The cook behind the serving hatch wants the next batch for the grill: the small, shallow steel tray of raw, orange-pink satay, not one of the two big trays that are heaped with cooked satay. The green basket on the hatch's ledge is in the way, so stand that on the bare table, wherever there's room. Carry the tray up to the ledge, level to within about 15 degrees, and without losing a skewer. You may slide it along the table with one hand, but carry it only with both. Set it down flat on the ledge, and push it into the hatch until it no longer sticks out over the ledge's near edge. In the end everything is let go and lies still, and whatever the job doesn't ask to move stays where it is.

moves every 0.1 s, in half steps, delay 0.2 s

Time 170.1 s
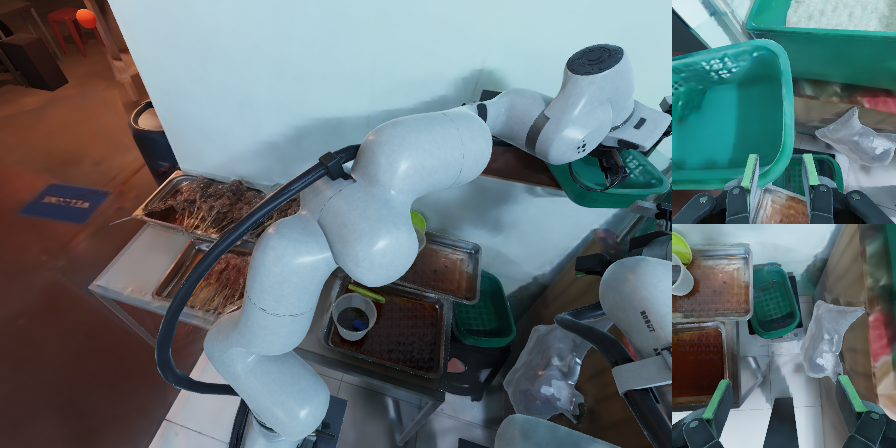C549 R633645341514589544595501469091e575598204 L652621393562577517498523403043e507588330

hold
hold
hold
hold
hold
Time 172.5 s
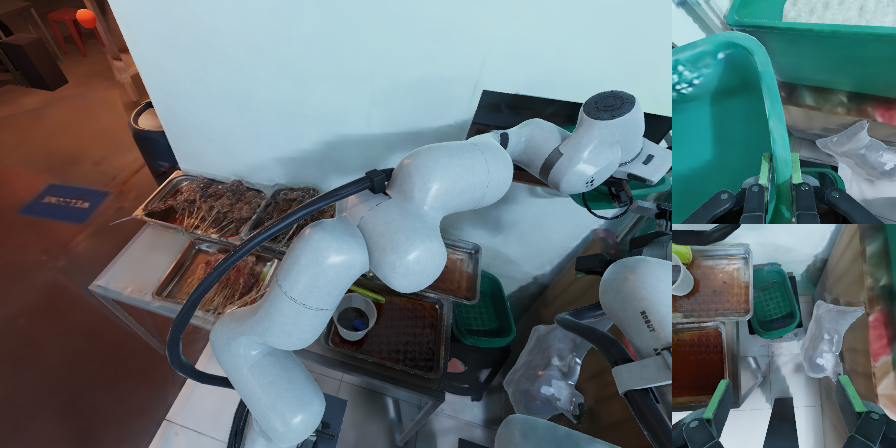C549 R633645341514589544595501469091e575598204 L669640393562577517499523403019e520601335

L497502499
L495502498
L495502498
L495502498
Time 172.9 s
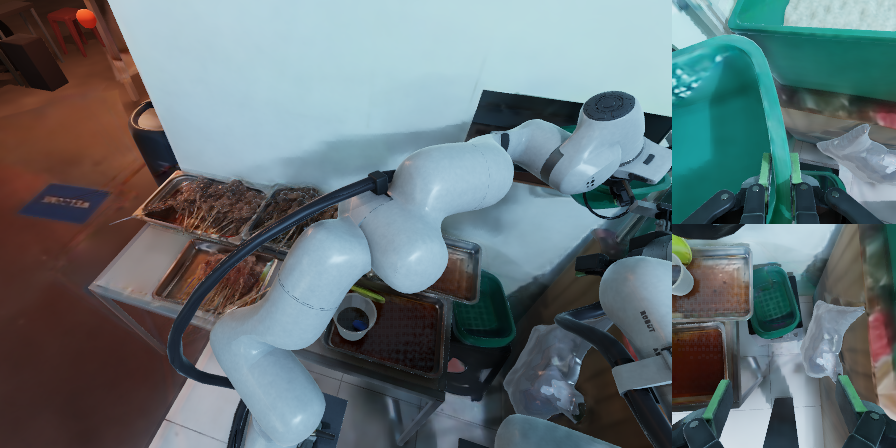C549 R633645341514589544595501469091e575598204 L669639393563576517499523403019e521602335

L495502498
L490486497
L488472496
L471460492
L455450489
L441450486
L429454482
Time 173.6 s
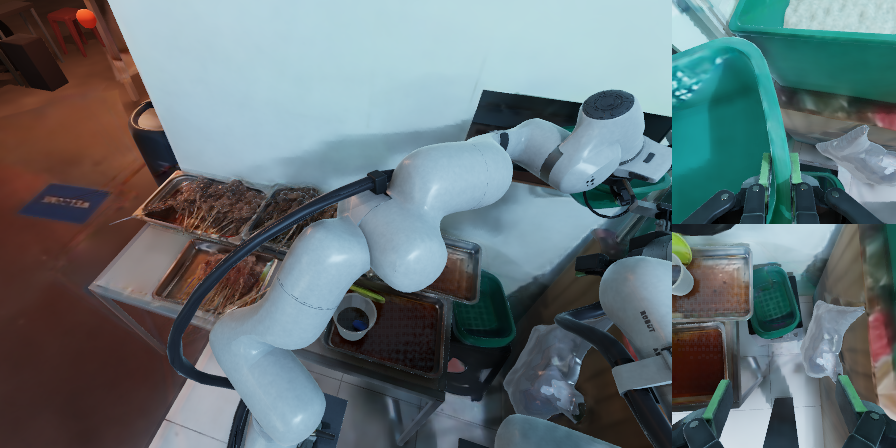C549 R633645341514589544595501469091e575598204 L669638393563575517499522403019e520601335

L437466481
L451476482
L464484484
L475488486
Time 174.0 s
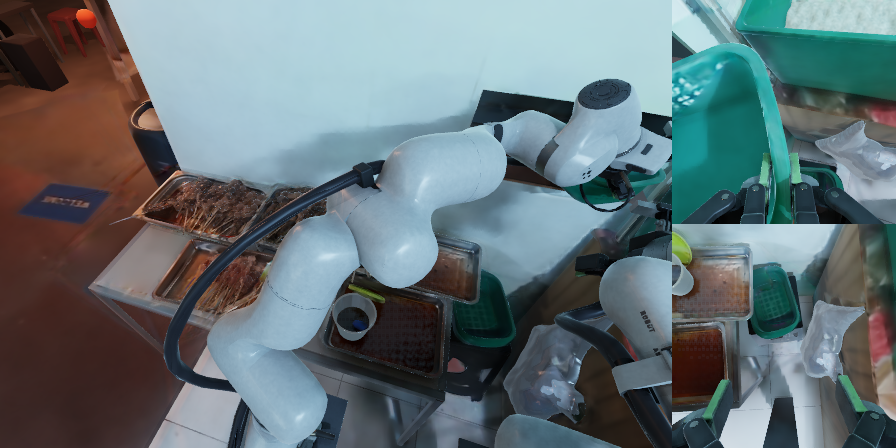C549 R633645341514589544595501469091e575598204 L663633393563576517500522403019e516596334

L481486488
L483486494
L487488499
L492492501
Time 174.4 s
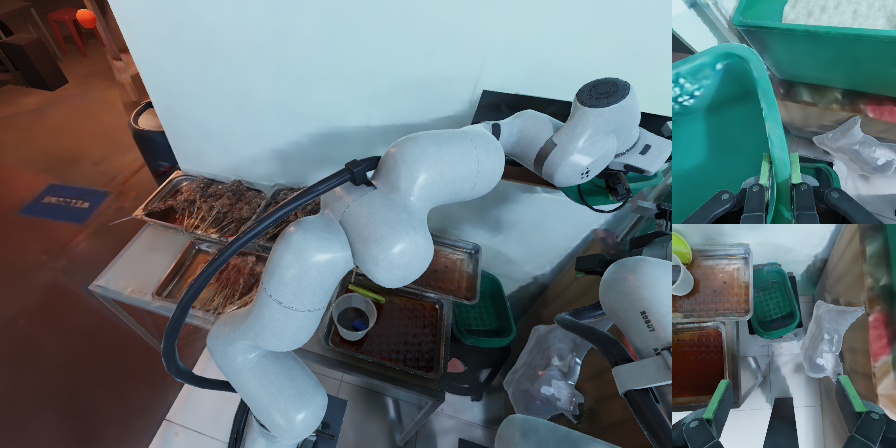C549 R633645341514589544595501469091e575598204 L661632391562576517499522402019e513593332

L497498503
hold
L505504502
L507502502
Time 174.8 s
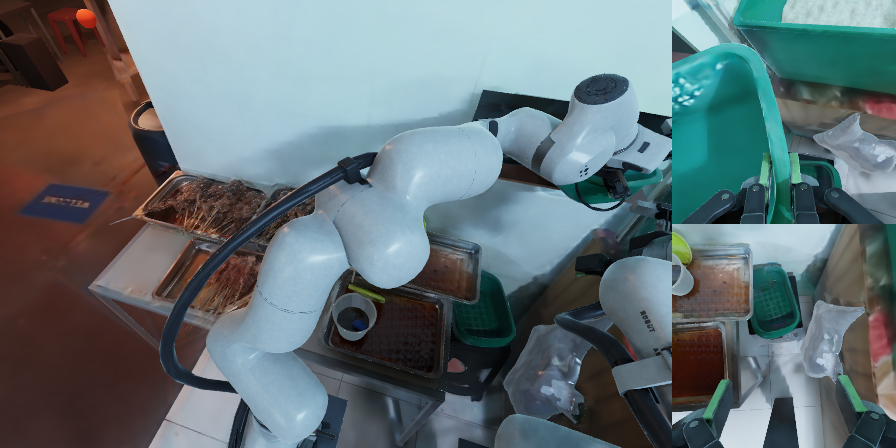C549 R633645341514589544595501469091e575598204 L659632391562576517499523403019e512592332

L506500500
L506498500
L506500500
L506500500
L506500500
L506500500
L505500502
L505498502
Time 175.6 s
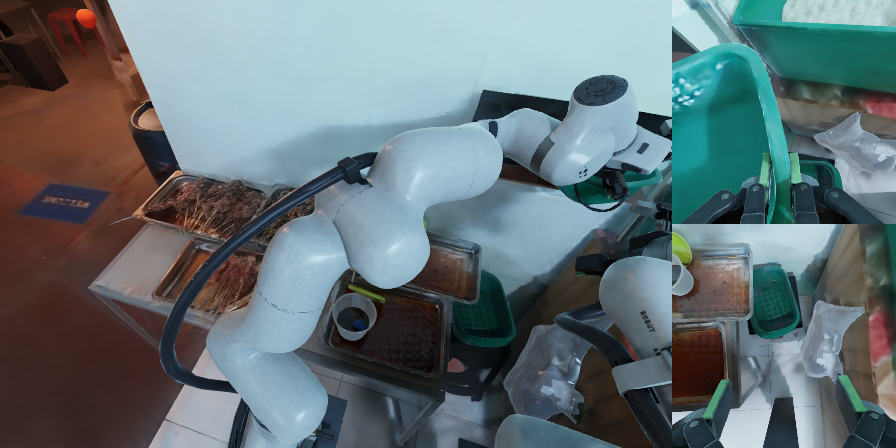C549 R633645341514589544595501469091e575598204 L659632391562576517499523403019e512592332

L505498502
L505498502
L505500502
L503502501
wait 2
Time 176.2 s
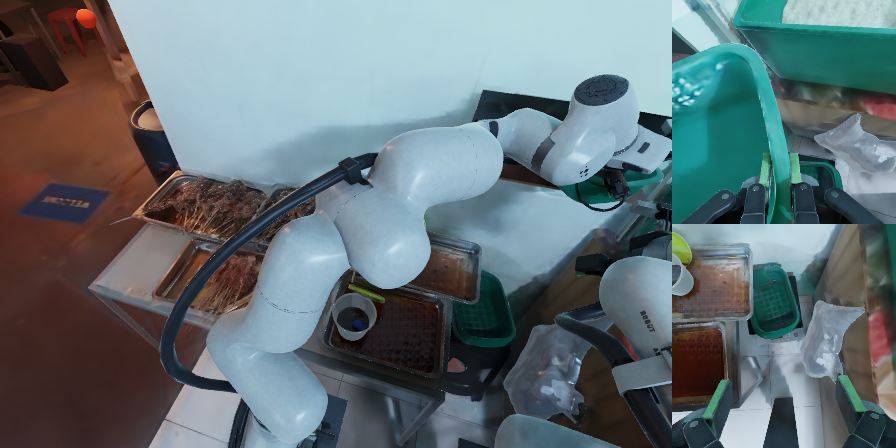C549 R633645341514589544595501469091e575598204 L660632391562576517499523403019e512592332

hold
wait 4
L473500495
L448498492500498500490
L398498485501494502490
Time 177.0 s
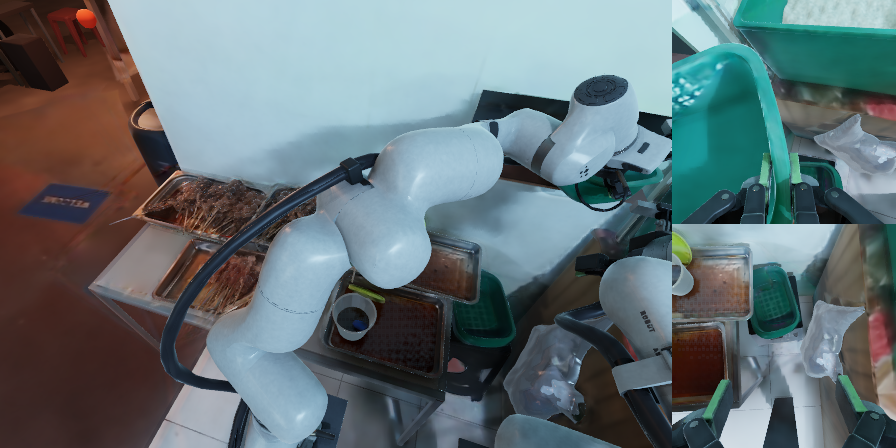C549 R633645341514589544595501469091e575598204 L660632391563576517499522403019e511592331

L350498477501492502490
L307500474502490506490
L276504473505488507490
L261510478507484508490
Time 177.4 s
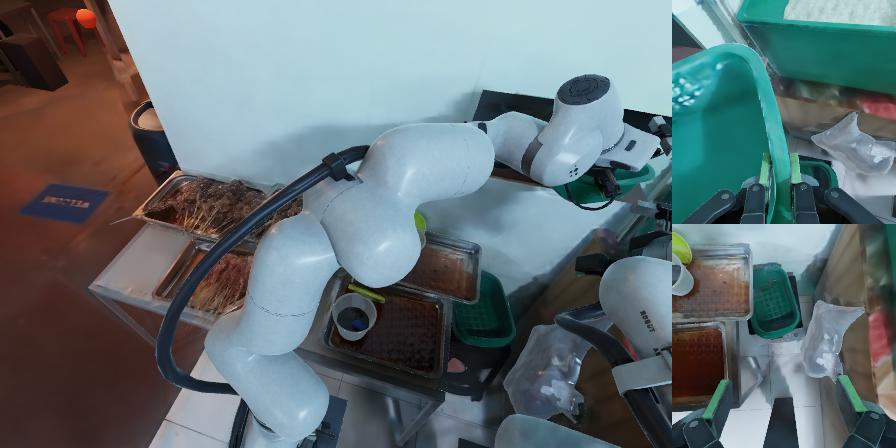C549 R633645341514589544595501469091e575598204 L650630391564575516501520402019e503586326

L255518485507482508490
L255522496507478508490
L257524508507476508490
L260522521507474506490
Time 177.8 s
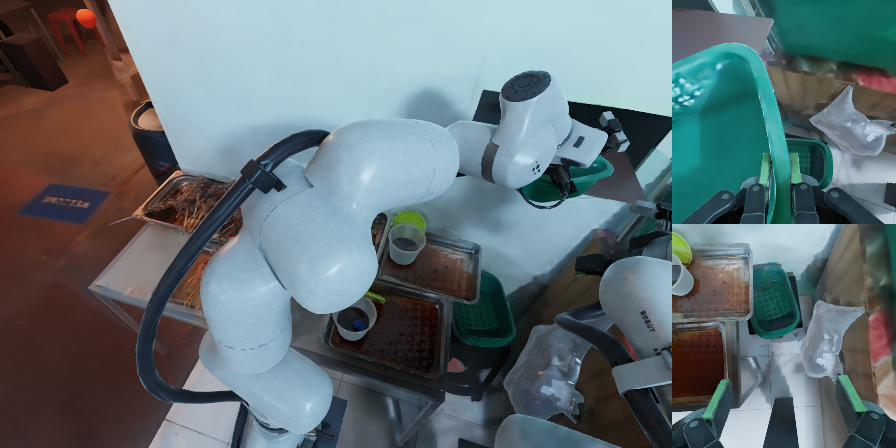C549 R633645341514589544595501469091e575598204 L622629391563575519507519402019e487575311

L268520529507474506490
L275520537506472504490
L280522540504472505490
L287526541502472506490
